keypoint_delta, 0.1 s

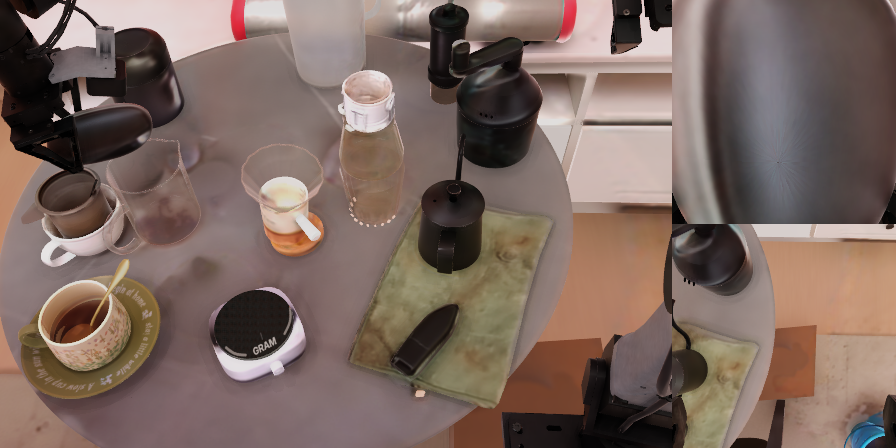R 276 380 510, 1 89 46, 100 2 -5, 98. L -365 510 578, 12 99 0, 26 -3 -97, 90. Camera 684, -7 77 63, 100 9 0

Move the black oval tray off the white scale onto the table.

R500500500 L481490525498501525520496486
